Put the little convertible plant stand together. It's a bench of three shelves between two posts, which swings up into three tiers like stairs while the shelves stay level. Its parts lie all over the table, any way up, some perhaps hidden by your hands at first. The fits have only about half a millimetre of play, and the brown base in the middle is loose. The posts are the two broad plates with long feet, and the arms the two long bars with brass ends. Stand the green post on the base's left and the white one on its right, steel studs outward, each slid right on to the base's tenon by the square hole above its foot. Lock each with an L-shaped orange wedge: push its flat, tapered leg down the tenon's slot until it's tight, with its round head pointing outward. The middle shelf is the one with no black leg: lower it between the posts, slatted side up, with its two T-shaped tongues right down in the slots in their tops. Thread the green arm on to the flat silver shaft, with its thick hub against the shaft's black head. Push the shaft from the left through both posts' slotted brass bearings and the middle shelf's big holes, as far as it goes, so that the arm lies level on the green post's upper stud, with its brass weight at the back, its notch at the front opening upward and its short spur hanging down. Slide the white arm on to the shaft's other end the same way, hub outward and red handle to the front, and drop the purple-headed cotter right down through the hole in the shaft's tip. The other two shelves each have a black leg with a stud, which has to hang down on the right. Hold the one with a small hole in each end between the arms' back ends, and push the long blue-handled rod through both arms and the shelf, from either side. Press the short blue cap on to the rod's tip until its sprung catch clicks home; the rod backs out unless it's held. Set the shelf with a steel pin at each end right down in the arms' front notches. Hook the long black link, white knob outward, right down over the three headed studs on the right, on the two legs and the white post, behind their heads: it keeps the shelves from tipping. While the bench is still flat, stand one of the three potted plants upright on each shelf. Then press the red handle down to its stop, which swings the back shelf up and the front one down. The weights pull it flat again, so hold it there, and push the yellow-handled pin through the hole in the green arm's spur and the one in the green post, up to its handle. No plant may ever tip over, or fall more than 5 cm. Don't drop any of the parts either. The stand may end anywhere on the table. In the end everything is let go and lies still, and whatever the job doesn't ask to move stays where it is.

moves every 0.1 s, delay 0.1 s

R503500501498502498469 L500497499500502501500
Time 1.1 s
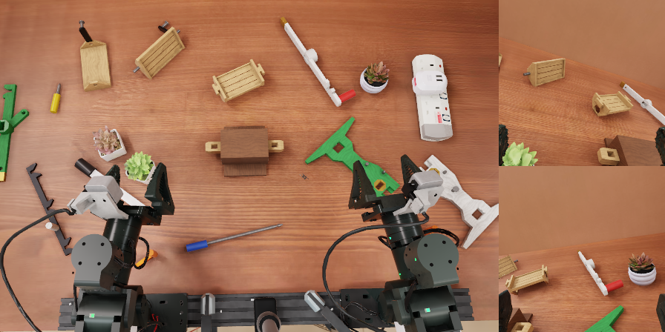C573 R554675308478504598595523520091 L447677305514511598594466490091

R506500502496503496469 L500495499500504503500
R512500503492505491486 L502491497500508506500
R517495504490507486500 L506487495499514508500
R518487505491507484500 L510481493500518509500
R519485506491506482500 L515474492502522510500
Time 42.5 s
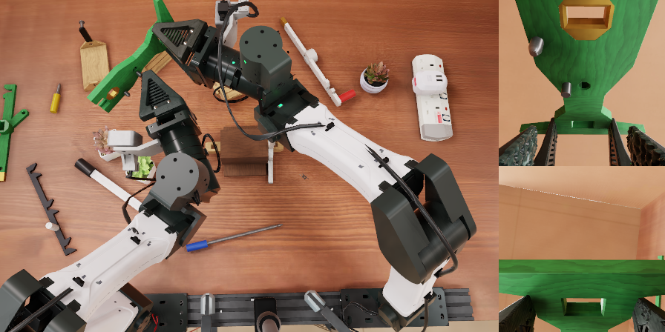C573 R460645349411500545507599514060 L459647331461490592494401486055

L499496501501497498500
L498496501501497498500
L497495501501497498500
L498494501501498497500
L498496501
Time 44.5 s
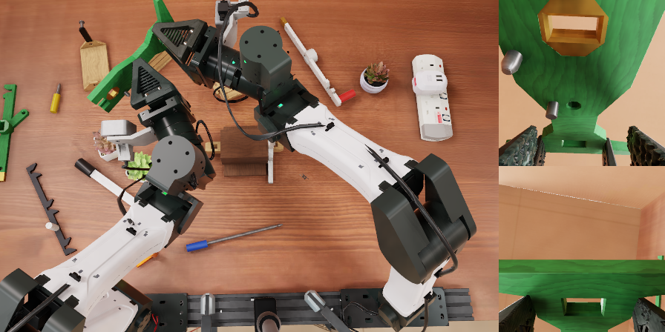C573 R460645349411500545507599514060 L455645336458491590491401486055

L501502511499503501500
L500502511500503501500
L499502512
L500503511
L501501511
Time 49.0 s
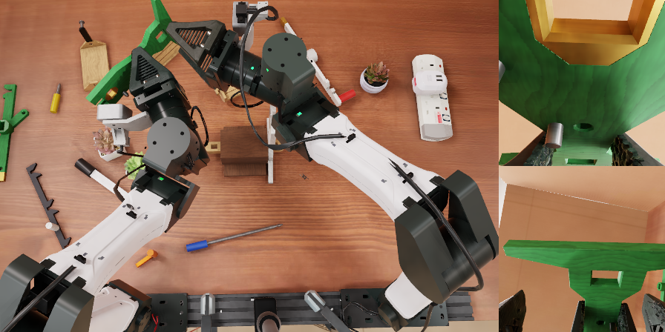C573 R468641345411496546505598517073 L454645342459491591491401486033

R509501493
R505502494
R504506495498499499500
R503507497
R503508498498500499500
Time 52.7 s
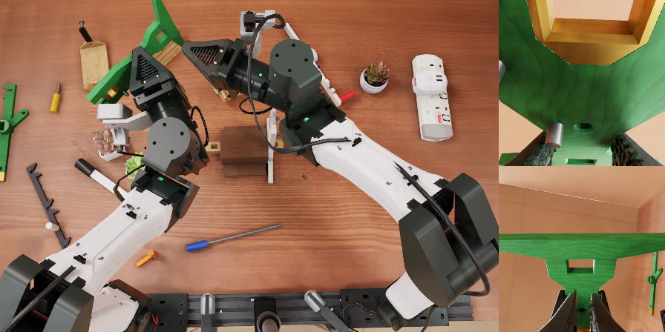C573 R470645344411499545507599514007 L454645342460491591491401486033

hold
hold
hold
R500503500499500499500 L502498499500501500490
R500504499 L503495498501501500490
R509504495500500498500 L505486498501502501490
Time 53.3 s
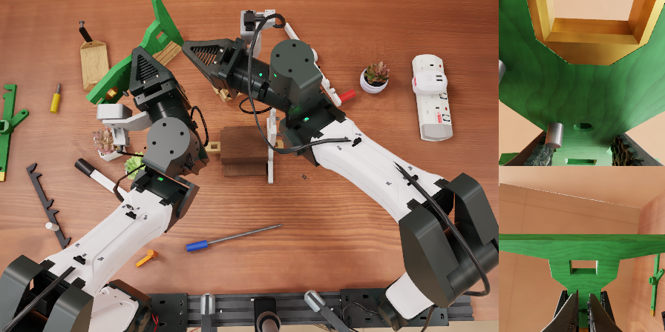C573 R470645344411499545506599515007 L454645341460491591491401486033

R519504491 L507478498
R530504485503499495500 L511478497498503505490
R536504482506498493500 L513478497497504507490
R537506479508497492500 L514484496495504510490
R535510477512496488500 L516495496493505513490
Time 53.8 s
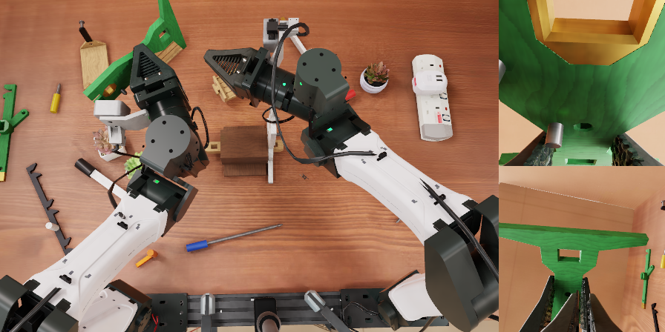C573 R482644338411501545510598518007 L456641340463494593499400493033

R533515475515495485500 L517504495491505516490
R523513480514495487500 L514506496492504513490
R522512481516495486500 L515509496491504516490
R525516480517494484500 L517511494489505518490
R530518477519494482500 L520508494488506520490
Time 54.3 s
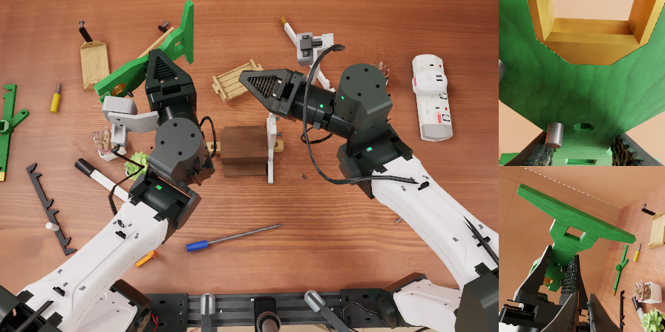C573 R495648330410509543525591533007 L462644338470500595519402506033

R531515476522493481500 L521501494490507519490
R530514475523493481500 L513506496493508519490
R530514476524492481500 L506512497495510519490
R530515476524492481500 L502518497498514519490
R530515477524491481500 L502527497498518520490
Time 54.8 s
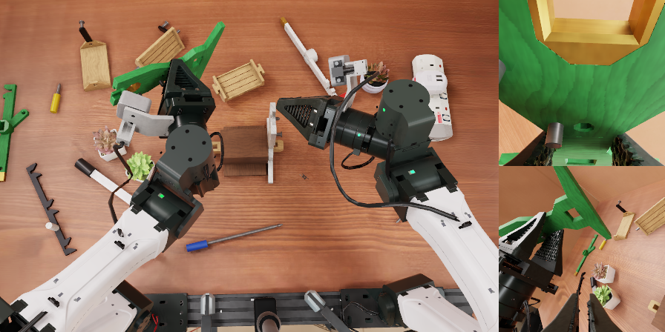C573 R512653320412521541543571555007 L466648335483503598545411510033

R529515477524491481500 L502528498500520520490
R528514478524491482500 L505526498501522519490
R526513479523491482500 L508525497501523518490
R525513480522490483500 L509525497501524518490
R523507482523490484500 L510525496501525517490
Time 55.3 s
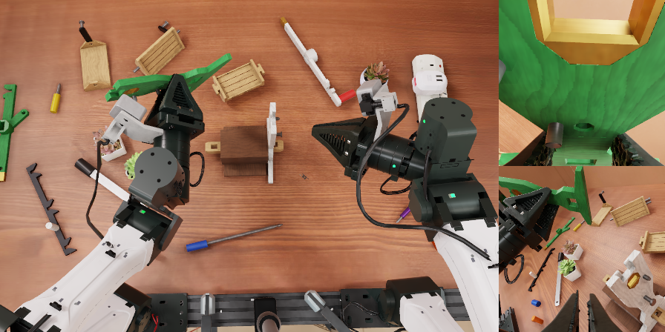C573 R524657312415531542552549570007 L465656335504499600561421496033

R522500485524491485500 L510527495501526517490
R520498486524491485500 L511526494502526517490
R520497487523491486500 L512527494502527517490
R519496488522491486500 L513530493501527517490
R518496489522491487500 L512530492500527516490
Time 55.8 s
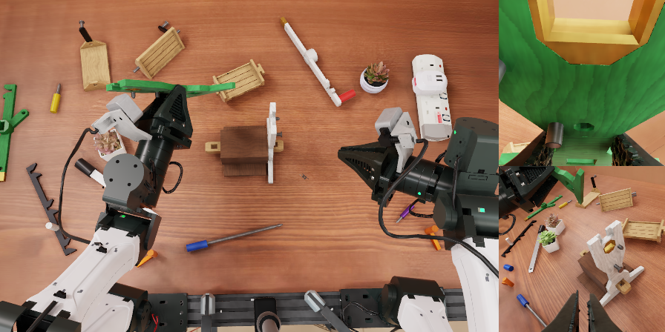C573 R535662304419539544555525580007 L464663334534498594572437472033

R517495490522491487500 L512524492502527516490
R517495491521491488500 L511519493504527516490
R513493494519492490500 L511521492504527516490
R509492497517492492500 L510520492504527515490
R504495499510494496500 L509516493506526515490
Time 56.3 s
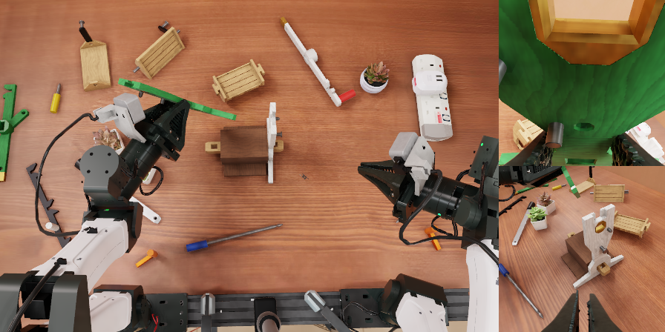C573 R541663300422542546552504585007 L465673332560506580571451450033

R501499501506495499500 L507513495507526515490
R499498502502497501500 L506514495508526515490
R499498501500498502500 L504514495508526514490
R499498501499498503500 L503512494509524513490
R499498501499498503500 L502509495511523513490
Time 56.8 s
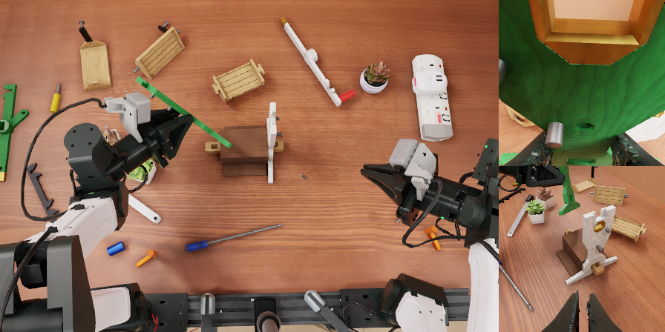C573 R542663300422542546550499586007 L466680330577517561562460432033

R499498501499498503500 L502506496512521511490
R499498501499499503500 L501504499514519510490
R499497501 L500503500514516509490
R499497501 L498503501513515508490
R500498501 L498503502512514508490
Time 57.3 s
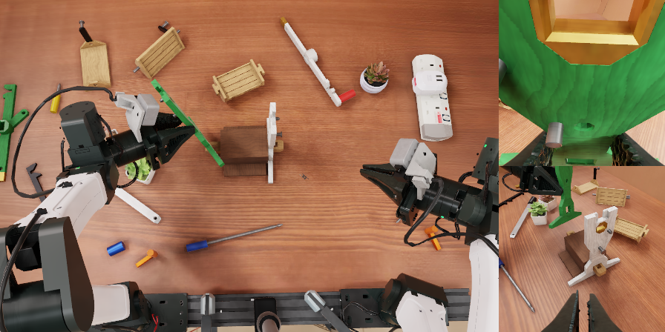C573 R541663300420541545549500587007 L467685328587525543549468419033

R500498501 L497503504513513507490
R500498501 L497503504514513507490
L497505504513512506490
L496506505513513507490
L496508505512513508490
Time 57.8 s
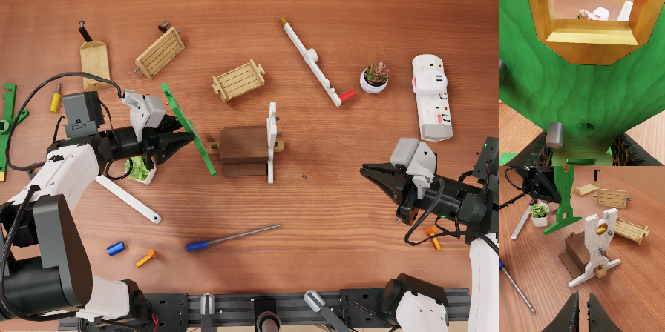C573 R541662300420541545549501587007 L467688326590532529538475411033

L498510505513515508490
L501512504513517509490
L501516503513519511490
L499519503514520512490
L499524502515522511490
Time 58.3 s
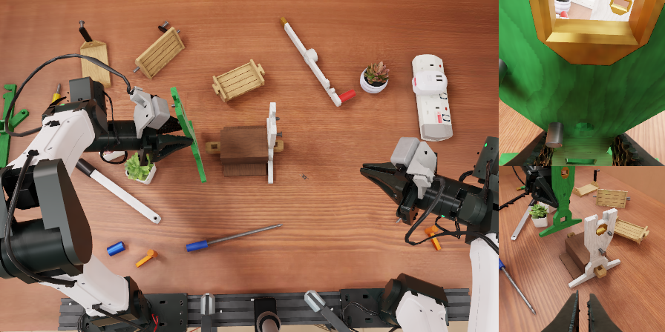C573 R541662300420540545549501587007 L466692326590541513522484404033

L499526501514521508490
L499523502512517506490
L503519501509511501490
L506515501507507498490
L508513500503504496490
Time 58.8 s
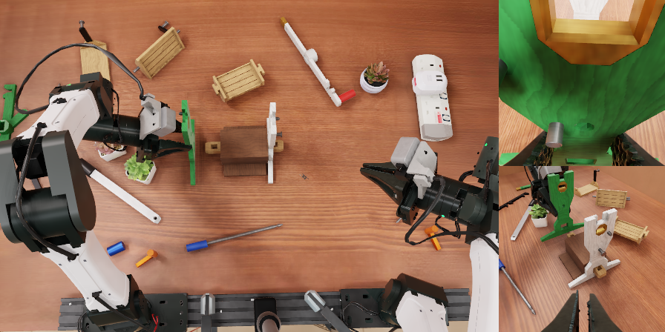C573 R541662300420540545549501587007 L466699326588547502503499400033

L508513499501503495490
L508511498499502494490
L505508500498500494490
L503504502498499495490
L502502503498498495490
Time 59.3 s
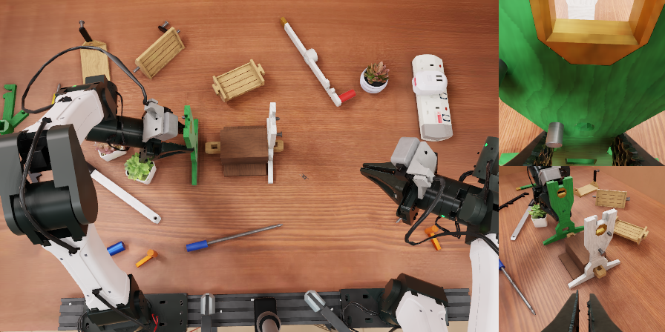C573 R541662300420540545549501587007 L466701326589546501500502400033

L502502503497498495490
L502502502497498495490
L502503502497498496490
L503503502497499496490
L503503501497499496490
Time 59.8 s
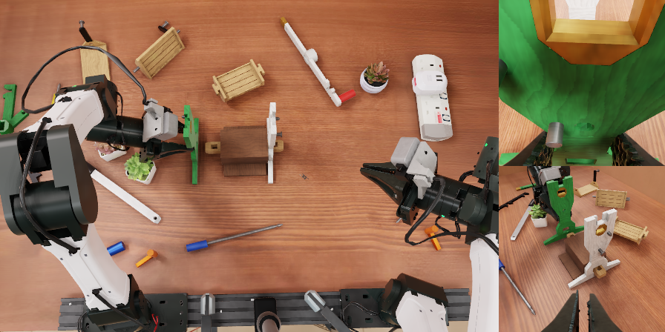C573 R541662300420540545549501587007 L467701326589545501501502400033

L502503502498499497490
L501500502
L501499502
hold
hold
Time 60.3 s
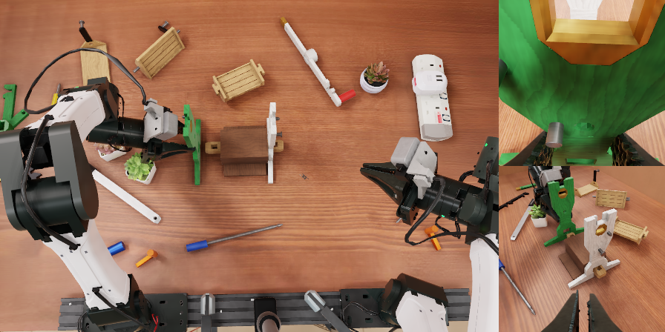C573 R541662300420540545549501587007 L467701326590543501501500400033

hold
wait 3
L502501500
L507503499
L510503498498499500490
L510502494496500499490
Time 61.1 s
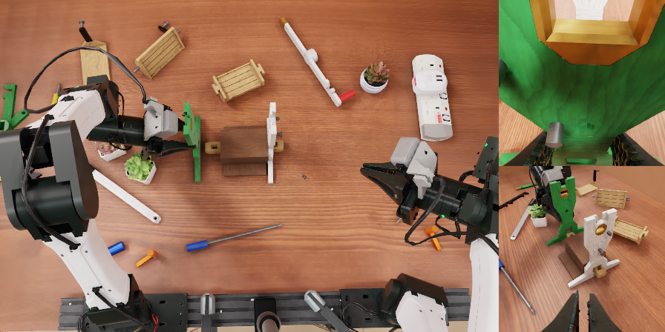C573 R541662300420541545549501587007 L468702329590543503502503400033

L507501490495500499490
L505501490497500499490
L504501490
L504501490497500499490
L504500490
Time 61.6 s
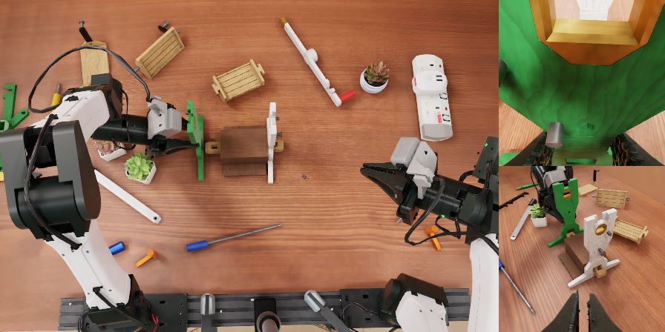C573 R541662300420541545549501587007 L469702328591542503503500400033

L503499493
L502499495
L501499496
L500499498
hold
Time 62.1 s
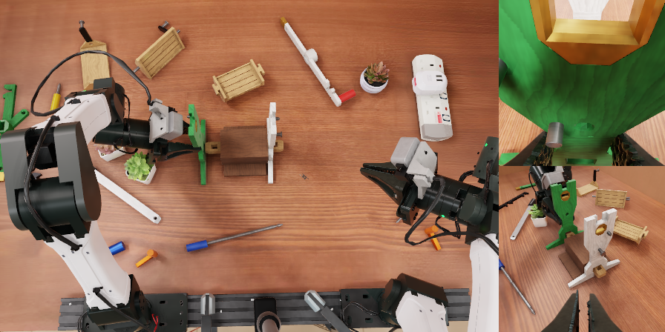C573 R541662300420541545549501587007 L470702326591541502503499400033

hold
hold
hold
hold
hold
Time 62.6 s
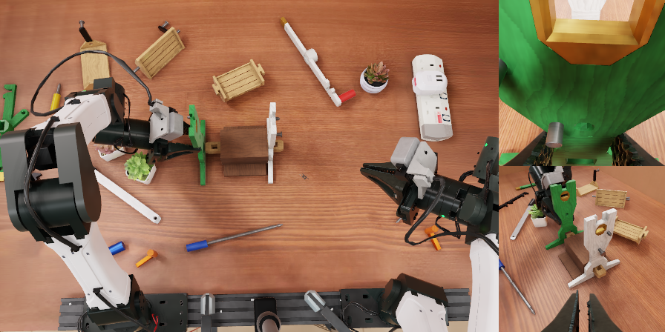C573 R541662300420541545549501587007 L470702326591542502503500400033

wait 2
L503499500
L506499500
L507499500
L508500499
L509501499
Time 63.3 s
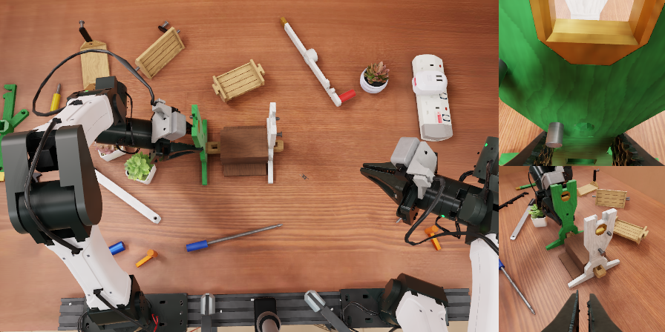C573 R541662300420541545549501587007 L471702326590543502502500400033

L507501499
L508500499
L508500499
L508500499
L508499499
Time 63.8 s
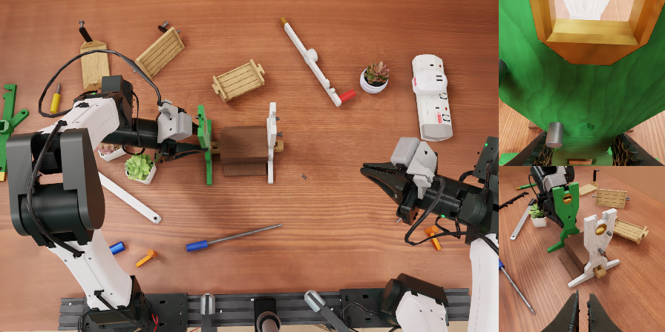C573 R541662300420541545549501587007 L474702326590543502502500400033

L509500499
L508499499
L508499499
L508500499499501499490
L508500499
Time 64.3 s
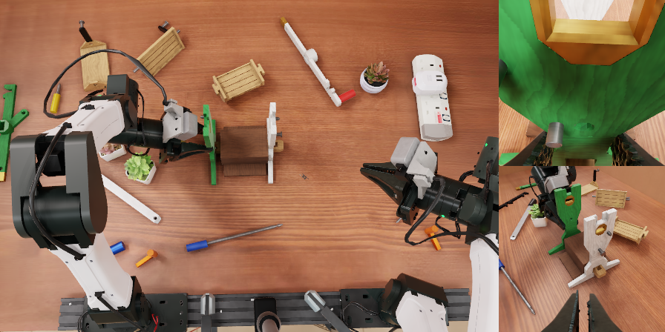C573 R541662300420541545549501587007 L476702326590544502502500400033

L508500499
L510500499
L508499499
L505499499
L503500499
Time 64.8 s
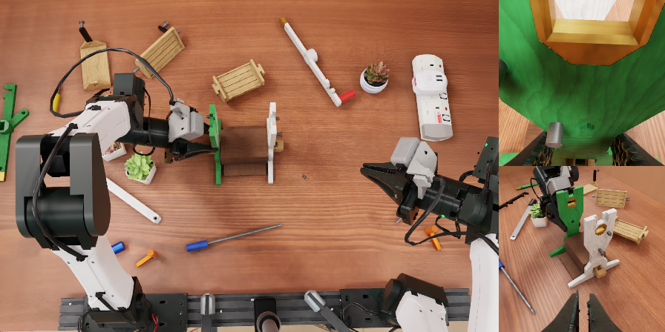C573 R541662300420541545549501587007 L479702326590544502502500400033

L503500499
L503500499
L502500499
L502500499
hold
